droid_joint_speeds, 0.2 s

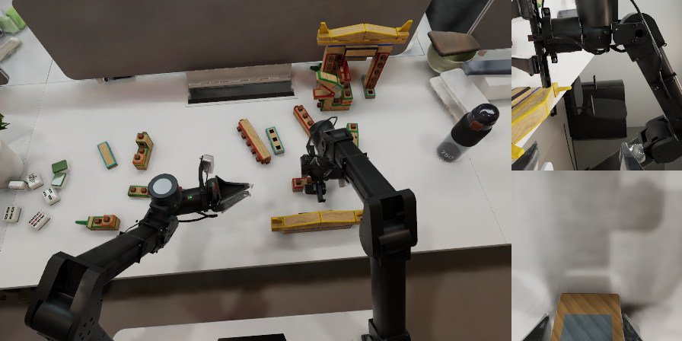R joints 10 130 105 -61 -15 100, 439 -186 14, 1 25 -97, -100 0 -1, 45. L joints -24 104 53 46 55 -78, 356 -9 182, 16 -98 -7, -11 -9 99, 50. Camera 39 -28 903, 46 -1 -89, -7 -100 -2

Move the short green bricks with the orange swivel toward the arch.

[-0.03, -0.07, 0.16, -0.24, 0.00, -0.04, 0.49, 0.10, -0.10, -0.06, -0.20, -0.08, 0.25, 0.43]
